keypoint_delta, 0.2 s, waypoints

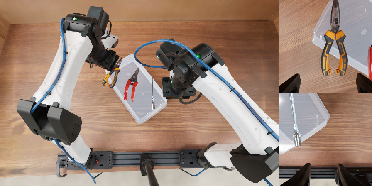R 124 562 174, 0 100 -1, 100 0 3, 33. L -136 582 306, 4 100 9, 92 0 -39, 69. Camera 788, 0 95 31, 100 0 0

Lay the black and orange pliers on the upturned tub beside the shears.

R500500500495500500504500500 L496483496510498509502499513
